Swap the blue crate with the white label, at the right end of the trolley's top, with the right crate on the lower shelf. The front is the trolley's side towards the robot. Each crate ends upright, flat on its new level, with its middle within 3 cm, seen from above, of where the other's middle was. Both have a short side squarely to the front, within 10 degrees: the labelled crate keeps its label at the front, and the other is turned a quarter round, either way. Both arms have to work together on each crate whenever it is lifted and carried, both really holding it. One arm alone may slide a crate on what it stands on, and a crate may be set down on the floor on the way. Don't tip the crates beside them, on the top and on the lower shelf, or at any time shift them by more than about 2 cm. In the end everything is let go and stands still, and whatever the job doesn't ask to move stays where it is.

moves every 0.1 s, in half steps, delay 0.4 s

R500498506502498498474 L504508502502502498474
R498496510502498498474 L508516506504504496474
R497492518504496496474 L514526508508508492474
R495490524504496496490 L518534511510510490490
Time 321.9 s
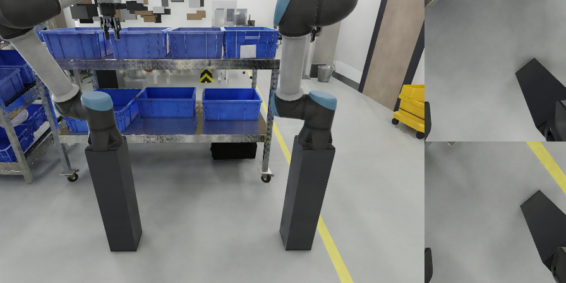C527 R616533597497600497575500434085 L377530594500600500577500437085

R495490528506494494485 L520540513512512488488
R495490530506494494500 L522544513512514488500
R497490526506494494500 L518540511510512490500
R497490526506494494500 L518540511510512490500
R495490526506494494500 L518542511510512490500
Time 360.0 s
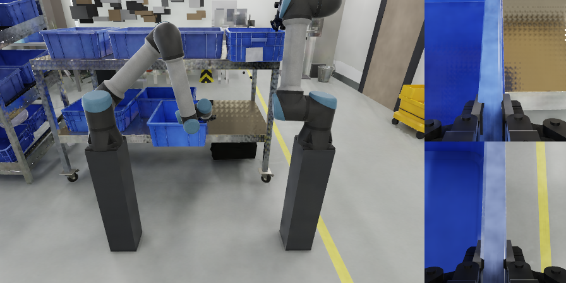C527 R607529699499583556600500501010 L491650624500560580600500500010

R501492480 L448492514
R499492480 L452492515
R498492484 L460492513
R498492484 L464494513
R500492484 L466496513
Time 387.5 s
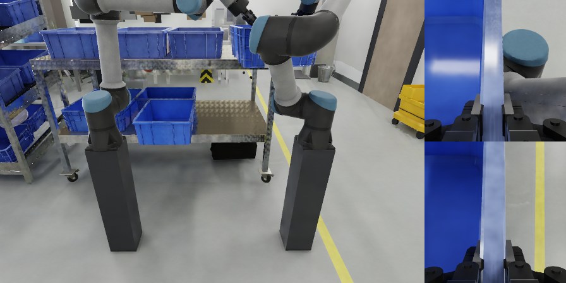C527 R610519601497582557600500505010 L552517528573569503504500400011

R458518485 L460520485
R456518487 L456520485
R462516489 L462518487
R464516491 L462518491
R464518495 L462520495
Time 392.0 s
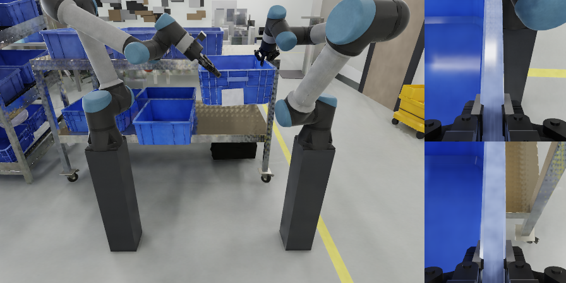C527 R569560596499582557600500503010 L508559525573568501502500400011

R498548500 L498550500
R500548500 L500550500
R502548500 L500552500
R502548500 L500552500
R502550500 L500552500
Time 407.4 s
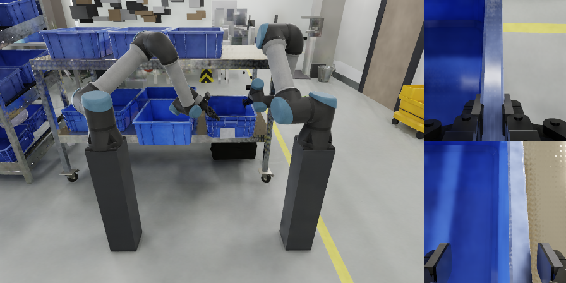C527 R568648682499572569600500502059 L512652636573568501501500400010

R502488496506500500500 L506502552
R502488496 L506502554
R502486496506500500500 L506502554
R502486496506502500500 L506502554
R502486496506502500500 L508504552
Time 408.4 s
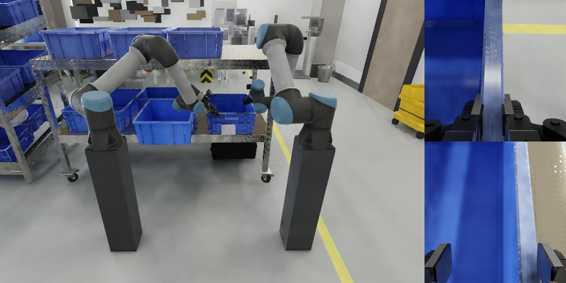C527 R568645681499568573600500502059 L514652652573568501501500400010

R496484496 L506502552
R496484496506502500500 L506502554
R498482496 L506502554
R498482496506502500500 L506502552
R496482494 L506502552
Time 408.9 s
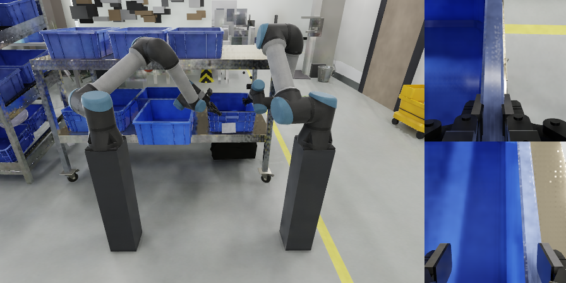C527 R568644680498567575600500502059 L515652658573568501501500400010

R494482492 L506502552
R492482492506500500500 L504502552
R490484490506500500500 L504502554
R488484490506500500500 L504502554
R488484490506502500500 L504502554
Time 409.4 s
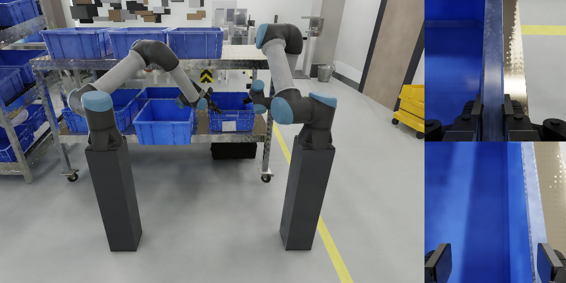C527 R567643679499565576600500502059 L516652666573568501501500400010

R488484490 L506502552
R488484490 L506502552
R488484488506502500500 L506502552
R484484488 L504502552
R482484485506500500500 L504502552
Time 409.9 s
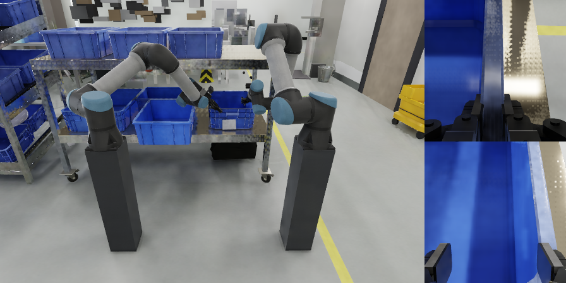C527 R566641678499563577600500502059 L517652674573568501501500400010

R482486485 L504502552
R480486485506500500500 L504502552
R480486483 L504502552
R480486485 L504502552
R482486485504502500500 L505502550
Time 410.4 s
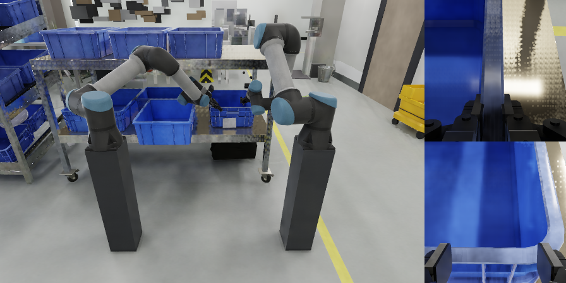C527 R564640676499562578600499501059 L518652681573568501501500400010

R486488488 L503502542
R486488488 L503504538
R484488488504502502500 L501504534
R484488488 L501504532
R484488488 L501506532
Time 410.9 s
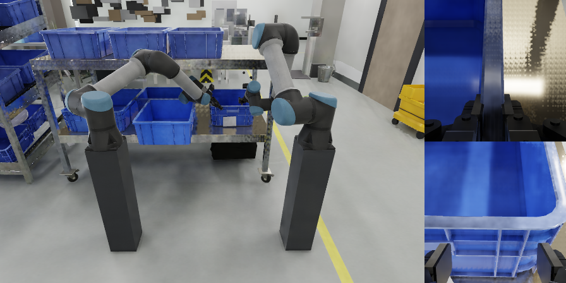C527 R561639674499561579600499502059 L518652688573568501501500400010

R486488490504502500500 L501506530
R486488490 L501506528
R488488492 L501506524
R490490492 L501506522
R490490492 L501506520
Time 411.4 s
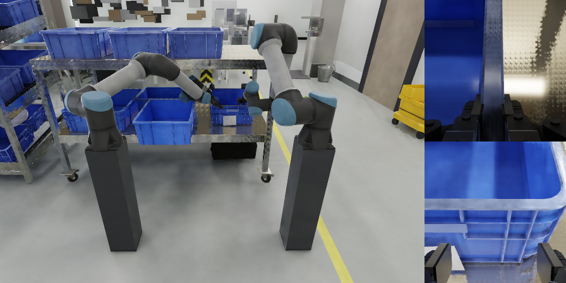C527 R558639672499560580600500501059 L519653693573568501501500400010

R492490492504502502500 L501506518
R492490494 L499506518
R492490494 L500504516
R494490494 L500504514
R494492494 L500504512
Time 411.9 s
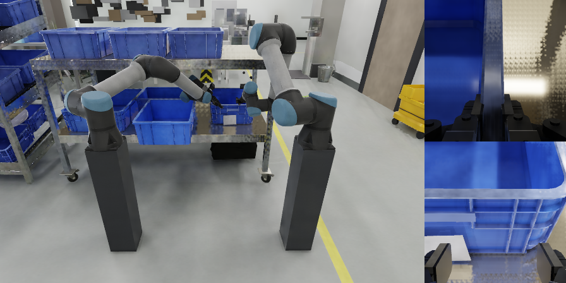C527 R556639671500560580600499501059 L519653696573568501501501400010

R496494494 L500506512
R496494496 L500506510
R496492496 L500506510
R496492496 L498506510
R496492496 L498506510
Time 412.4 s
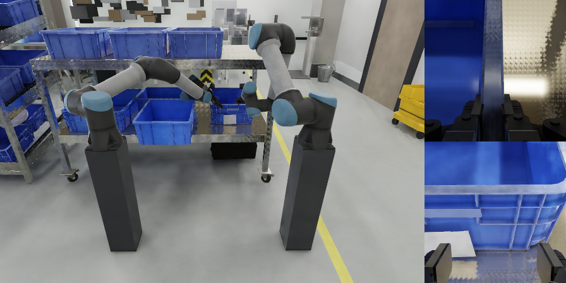C527 R555638670500559581600500500059 L519653698573568501501501400010

R496492496 L498506510
R496492496 L498506510
R496492496 L500506510
R496492496504500500500 L500506510
R498492498 L500506510
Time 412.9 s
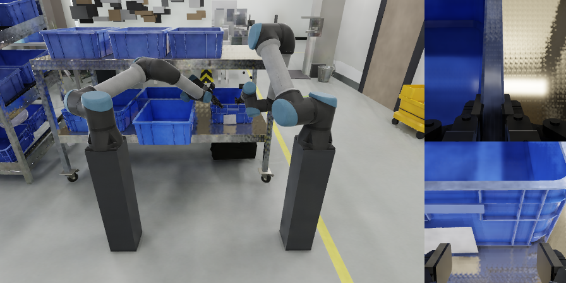C527 R554638669500559581600500500059 L520653699573568501501501400010

R498492498 L498506508
R500494498 L498506506
R500496498 L498506504
L498504502
L498504502
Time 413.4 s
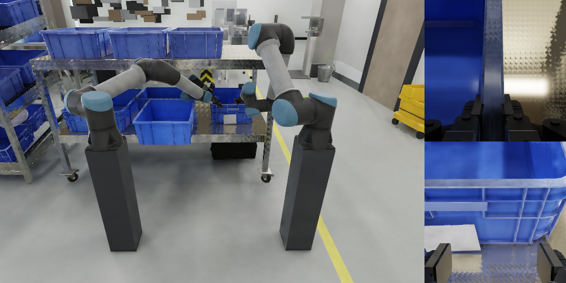C527 R554637669500558581600500500059 L520653701573568501501501400010

L498504502
L498504500
hold
hold
hold
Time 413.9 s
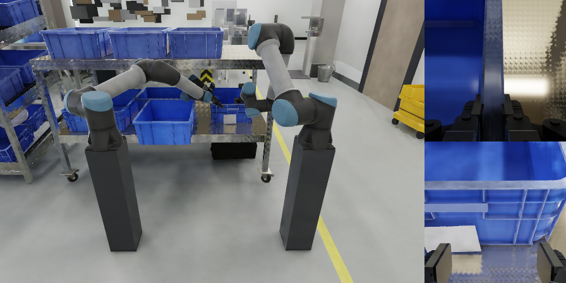C527 R553637669500557582600500500059 L520653701573568501501501400010

L500502500500500502540
L500502500500500502540
L500502500500500502540
L500502500500500502540
L500502500500500500540
L500500500500500500525
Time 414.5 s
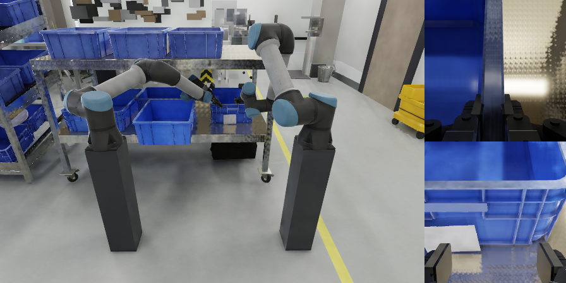C527 R554637669500557582600500500059 L520654701573568501501500400010

L502498500500500500510
L502498500500500500509
L502498500
L502500498
L500500498
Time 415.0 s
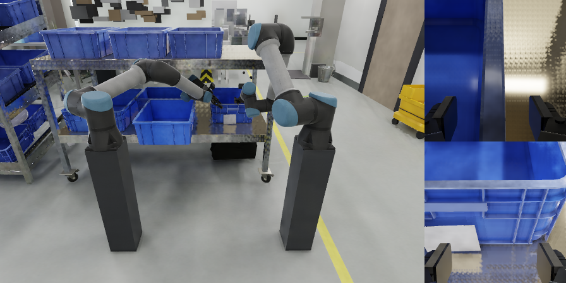C527 R554637668500557582600500500059 L519654701573568501501500400054

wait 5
L498486500
L496474500500500496500
L492462500
L492464500
L490460502500500492500
L488458502500500490500
L486454504500500488500
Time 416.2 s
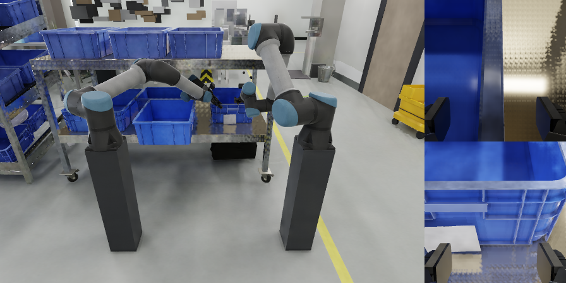C527 R553637669500557582600500500059 L519653701573568501501500400060

L484450504500500486500
L484448504500500486500
L486456504500500488500
R494500500 L480464495500500490500
R488500500 L474470489500500492500
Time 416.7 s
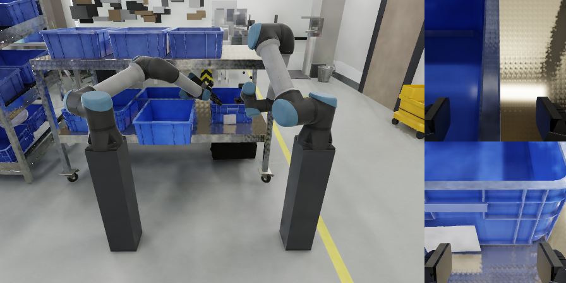C527 R553637669500557582600500500059 L518648701576565500501500400060

R484500500 L468474483500500492500
R478500499 L465476479500500492500
R480502499 L467478481500500492500
R478502499 L465482479500500494500
R476502499 L465486477
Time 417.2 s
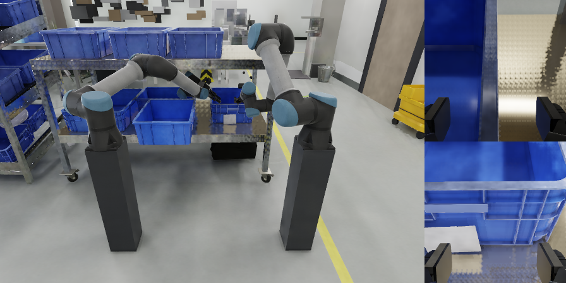C527 R553637669500557582600500500059 L515642700580561500500500400060

R474504499 L463488475
R472504499 L461488473500500496500
R470506499 L459488471
R470506497 L459488471
R470508497 L459490471
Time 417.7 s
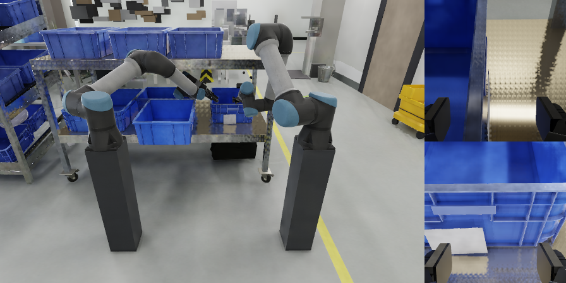C527 R550636669500557582600500500059 L511640696581558500500500400060

R472508497 L459490471500498496500
R472510497 L459490471
R472510497 L459492471
R470510497 L459492471
R470510497 L461492471
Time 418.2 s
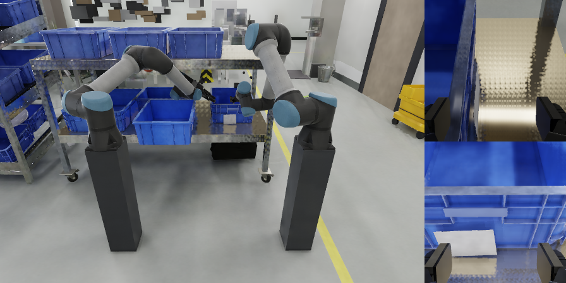C527 R546635669500557582600500500059 L506639692582557500500500400060

R470510497 L461492469
R470510497 L461492469
R470510495 L459494469
R472510495 L459494471500500498500
R472510495 L459494471
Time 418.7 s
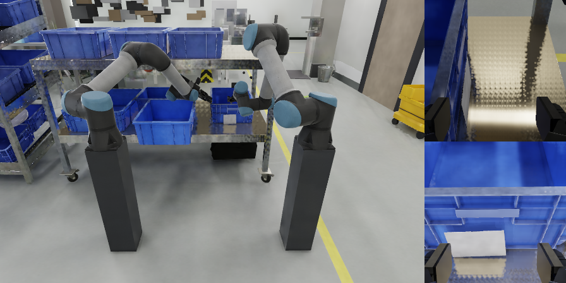C527 R542635669500557582600500500059 L500638687583556500501500400060

R472512497 L459494471
R470512497 L461494471
R470512497 L461494469
R470510497 L461494469
R470510497 L459494469
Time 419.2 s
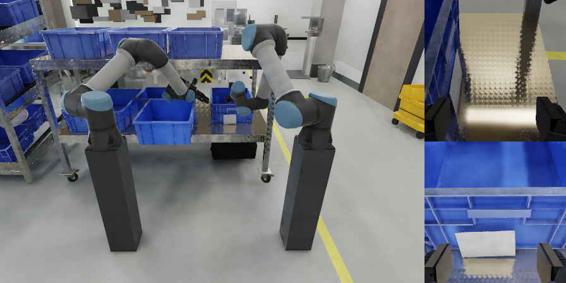C527 R537635669500557582600500500059 L494638681583556500501499400060

R470510497 L459494469
R470510497 L459494471
R470510495 L459496471
R472510495 L459496471
R472512495 L459496471
